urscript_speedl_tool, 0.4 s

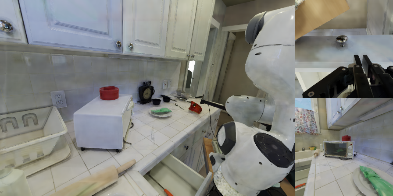R 233 487 279, -10 97 24, -75 9 -65, 10. Camera 448, 2 30 95, 100 -6 0

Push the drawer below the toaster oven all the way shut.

speedl(in_tool([0.021, 0.011, 0.112, 0.00, 0.00, 0.00]), a=5)
rq_move(224)
